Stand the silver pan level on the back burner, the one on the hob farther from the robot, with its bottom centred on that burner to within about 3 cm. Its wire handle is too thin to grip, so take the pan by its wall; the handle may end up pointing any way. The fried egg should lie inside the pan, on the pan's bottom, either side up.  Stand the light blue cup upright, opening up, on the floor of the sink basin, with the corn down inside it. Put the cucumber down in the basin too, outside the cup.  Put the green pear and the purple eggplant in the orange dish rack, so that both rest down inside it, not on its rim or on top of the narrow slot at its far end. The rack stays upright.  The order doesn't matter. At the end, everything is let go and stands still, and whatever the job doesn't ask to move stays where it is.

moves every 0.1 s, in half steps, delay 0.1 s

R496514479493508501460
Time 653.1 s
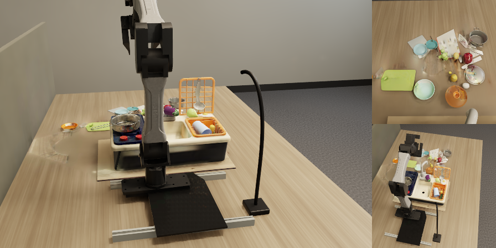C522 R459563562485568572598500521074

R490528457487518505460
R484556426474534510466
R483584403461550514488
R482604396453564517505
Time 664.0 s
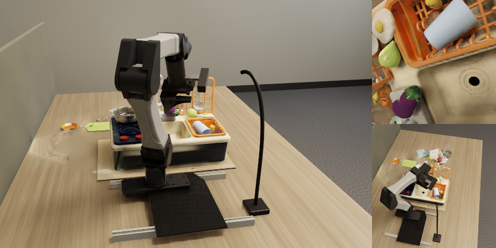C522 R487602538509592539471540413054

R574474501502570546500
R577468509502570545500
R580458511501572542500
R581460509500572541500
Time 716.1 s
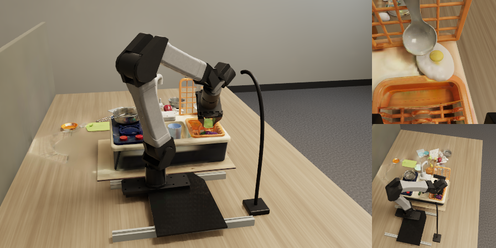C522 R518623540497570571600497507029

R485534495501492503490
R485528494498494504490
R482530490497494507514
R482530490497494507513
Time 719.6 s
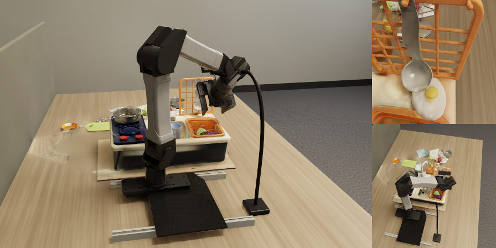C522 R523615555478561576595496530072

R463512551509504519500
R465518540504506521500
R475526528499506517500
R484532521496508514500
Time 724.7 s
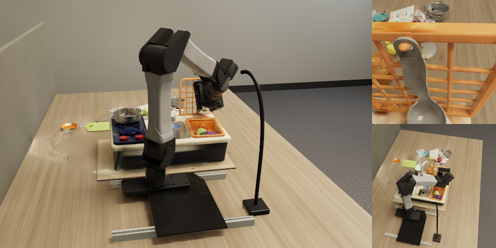C522 R517618564476555580596503527048

R511496439
R495506441499494502500
R483514443499492502500
R453516447501488503500
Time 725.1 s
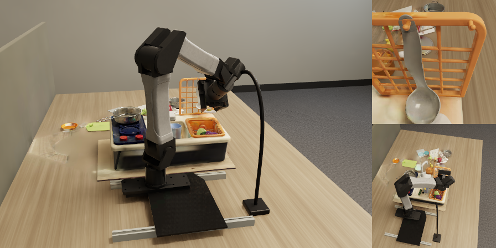C522 R520614556477554581596502527048

R429514447504484502500
R392508442509478500500
R368502436512476498500
R350502435512474498500
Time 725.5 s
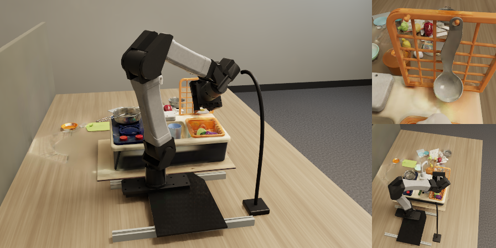C522 R508611548472549583594496534048

R346502438508474501500
R349508452501476503500
R352512464492478503500
R358516491479482504500
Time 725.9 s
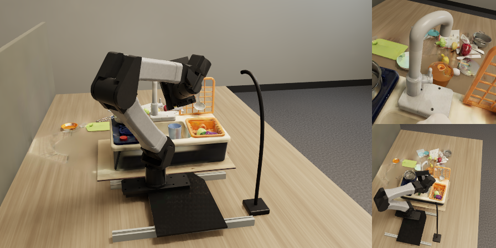C522 R481604542458542581585486551048

R368518513468488504500
R380526531458496501500
R392516547456500496500
R416516549462506492500
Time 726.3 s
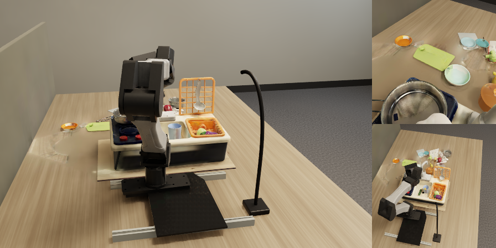C522 R455604545444552564573496568048

R432518540469508491500
R463542521475510492500
R484562506480510491500
R502580496485508494500
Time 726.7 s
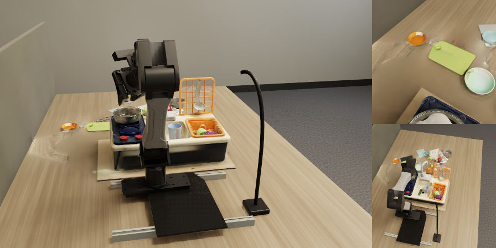C522 R444605550444560557572501569048

R507594490487506494500
R512588483487506494500
R511568485490506493500
R509546489492504494500
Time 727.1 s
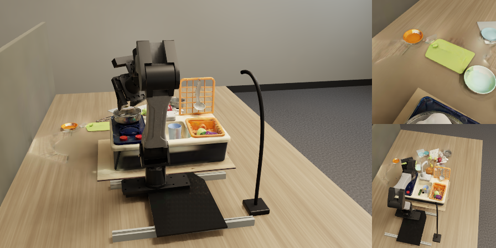C522 R444611552445558559573500568048

R510542487492504494500
R510544482489504495500
R510544482489504495500
R510544482487504494514
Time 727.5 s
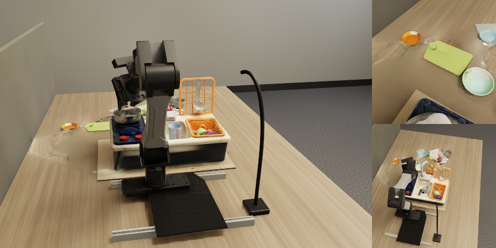C522 R444611552445558560573499568048

R510542482489504495510
R509538484489502495505
R507524490493502497500
R502510496
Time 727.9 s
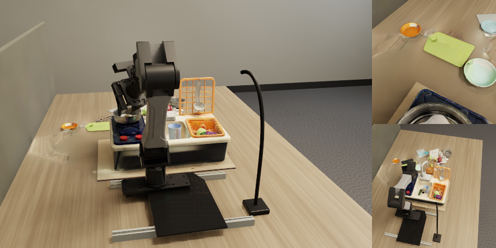C522 R445615550447561559574500567057

R502508496
R501508498
R499506497
R499504497
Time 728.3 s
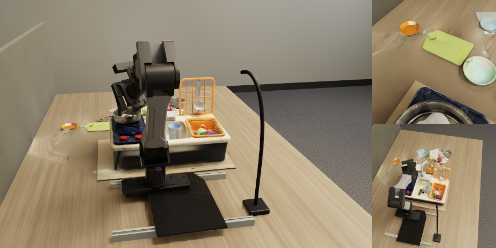C522 R445615550447561559575500567057

hold
hold
hold
R498478506
R495458511502500501500
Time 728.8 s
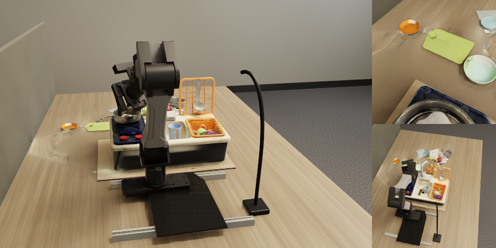C522 R446616549447563557575501567057

R495430515510500502500
R494408519515500505500
R507402509533498510500
R519400497548498514500
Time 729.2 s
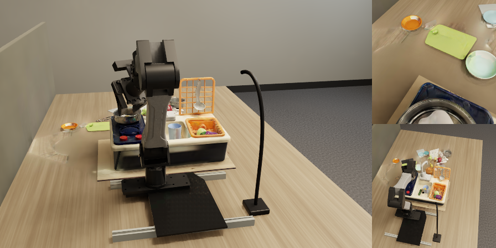C522 R446613548448564556575503566057

R531396479537498510500
R540412458513498499500
R527450468490494493500
R512458492489492495500
